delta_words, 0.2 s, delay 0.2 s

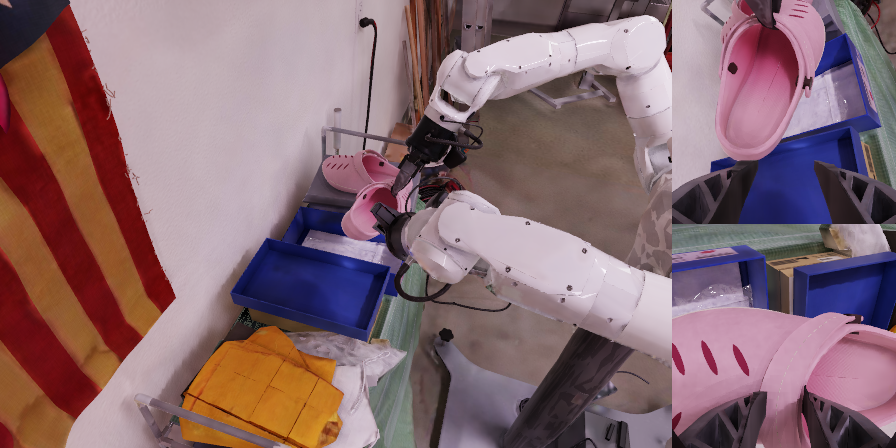R 128 601 733, -46 86 -24, -36 -43 -83, 23. L 98 574 552, -19 71 68, 76 55 -36, 42. Camera 889, 0 70 72, 100 0 0

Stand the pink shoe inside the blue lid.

R up 1 away 1 tipaway 1 ccw 1 close 23 L right 7 up 6 away 7 tipnear 2 cw 6 tipleft 3 open 1
